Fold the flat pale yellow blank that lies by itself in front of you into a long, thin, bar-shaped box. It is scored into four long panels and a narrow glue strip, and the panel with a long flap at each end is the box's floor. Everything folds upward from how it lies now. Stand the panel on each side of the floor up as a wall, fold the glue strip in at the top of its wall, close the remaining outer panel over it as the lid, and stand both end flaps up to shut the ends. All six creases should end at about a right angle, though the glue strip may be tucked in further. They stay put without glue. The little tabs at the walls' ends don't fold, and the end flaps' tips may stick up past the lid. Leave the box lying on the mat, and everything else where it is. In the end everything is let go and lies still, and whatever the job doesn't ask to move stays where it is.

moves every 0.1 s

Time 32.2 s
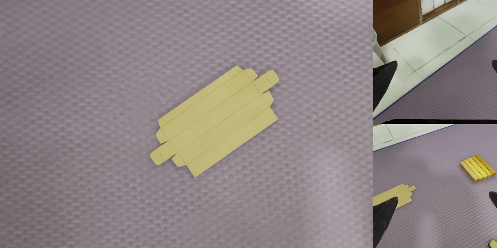C585 R556620249487559580599501515102e584542107 L450614284509556582599502488102e422563134

R493509506492506503488 L515510495496506502460
R485519513483512507488 L530520491493513504460
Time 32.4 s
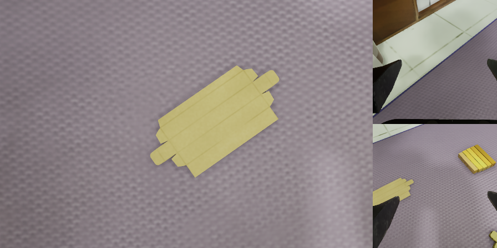C585 R555625249491567574600504509096e581546109 L454616283513559580598503482084e420563135

R477516522482514509491e469548534 L538525489492516504460
R477515525482514509500e484548547 L538527488492515504460
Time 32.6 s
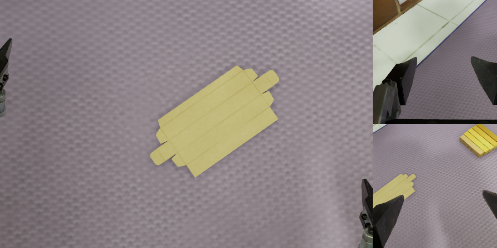C585 R551629252494576564599512496091e576555116 L461621280519564574596505471056e417564138

R476518524482513508500 L539528487491515505471
R476520524482512508500 L540529487491516505482e479502531
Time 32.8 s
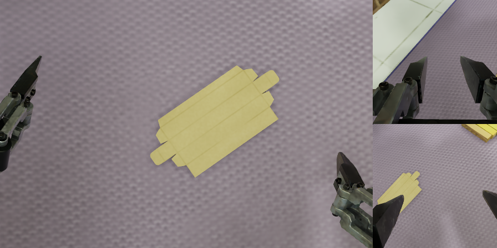C585 R547633256494583555597518484091e579563129 L469627277524569568592506461036e414564143

R478524522480511507500e529533583 L539528489492516504494e480503535
R477525523479512507500e502531578 L538529488492516505500
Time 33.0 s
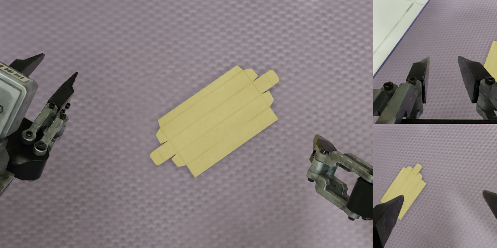C585 R542638259493591542594520472091e584569143 L477633275529574561587506450033e410565150

R480524524481513507500 L538529488491516505500
R480524522481514507500 L537528489491516505500
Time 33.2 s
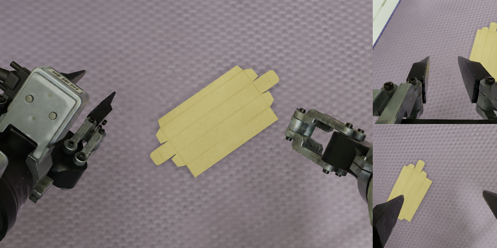C585 R538643262491595529590521461091e579575156 L486638272534578552581505441033e408565159

R482525518480514508500e470515556 L534528491492515505500
R484524519480514508500e478509558 L529529491493517507500
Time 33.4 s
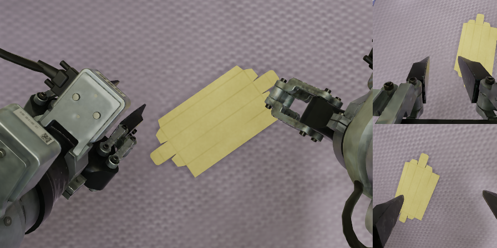C585 R533648265486598516584520449091e572578167 L492644269536582544574503433033e402563173

R487525517480515507500 L530529490492517506500
R485524515480515507500 L526528493492516506500
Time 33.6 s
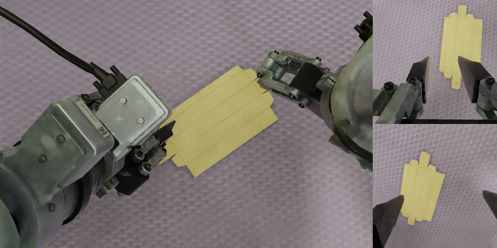C585 R530653268482598504577517439091e568578178 L499649267538586534566501424033e400560187

R485524511479514507500e490496554 L521527496495512505500
R487524510479514508500e499491555 L520526497497508504500
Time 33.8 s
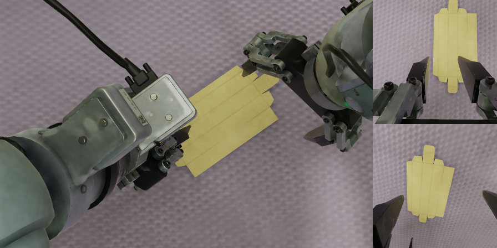C585 R526657270475596492569512429091e565578188 L503654266538588529560501420033e402559197

R493524508479514506500 L519526494498503502500e515504522
R492523504479515507500 L516524496e513503518
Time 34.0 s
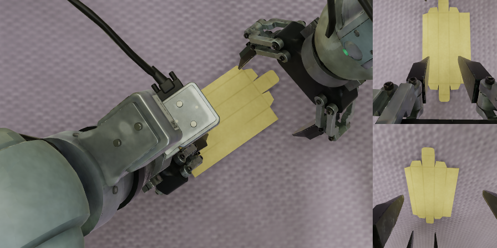C585 R524662271469593481561505421091e565575198 L507659265537589527559500419033e405560200

R492520501487508504500e503489533 L509522498
R494520499495503501500e510493518 L508520499
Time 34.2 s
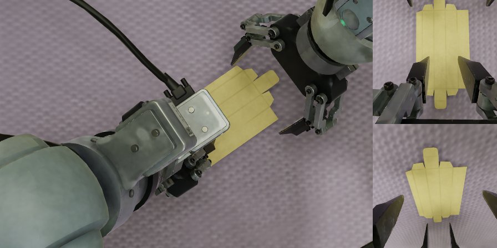C585 R522665272464590476557501418091e565573204 L509663264537589527558501419033e407561202

R499513497 L503512501
R500505497 L501505500e501498506
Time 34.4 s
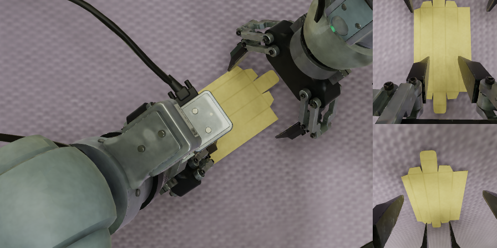C585 R521667271465590476557500418091e567573205 L510665264537589527558501419033e408562202

Le499497505
hold
